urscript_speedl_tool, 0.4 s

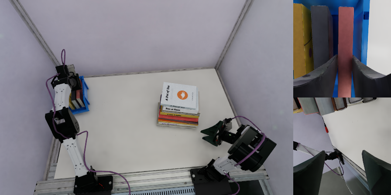R 303 884 322, -73 41 54, 32 91 -26, 61. L -471 858 642, -16 74 65, 97 0 24, 20. Camera 976, -2 84 54, 100 2 0

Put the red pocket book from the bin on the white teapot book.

speedl(in_tool([0.000, 0.000, 0.000, 0.00, 0.00, 0.00]), a=5) # right
rq_move(79) # right
speedl(in_tool([0.090, 0.004, -0.121, 0.01, 0.13, 0.01]), a=5) # left
rq_move(255) # left
